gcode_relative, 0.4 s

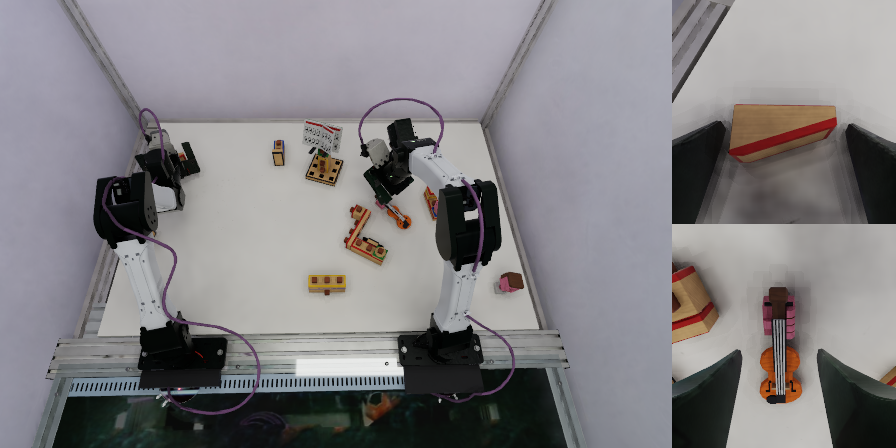R 417 -207 66, 29 26 -92, 67 -74 0, 54. L 578 436 19, 91 30 -27, 31 -95 -1, 87. Camera -154 -36 928, 48 -3 -88, -2 -100 2

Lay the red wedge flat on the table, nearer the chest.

T1 G91 G1 X0.7 Y-0.3 Z-0.3 A-0.2 B-0.1 C0.0 S53.1
T2 G91 G1 X0.0 Y0.0 Z0.0 A0.0 B0.0 C0.0 S82.7
